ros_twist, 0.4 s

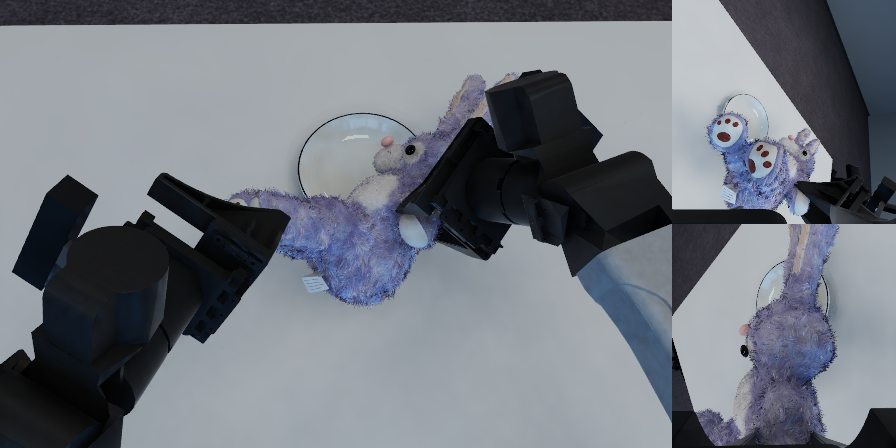R 328 -46 239, 48 37 -79, -37 -74 -57, 40. L 252 103 333, 84 -25 -47, 30 -51 81, 74. Camera 2 33 895, 44 1 -90, 1 -100 0

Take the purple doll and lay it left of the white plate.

right_twist: {linear: {x: 0.001, y: 0.000, z: 0.000}, angular: {x: -0.01, y: 0.01, z: 0.01}}
right_gripper: {position: 0.000}
left_twist: {linear: {x: 0.000, y: 0.000, z: -0.001}, angular: {x: 0.00, y: 0.01, z: 0.00}}
left_gripper: {position: 0.074}
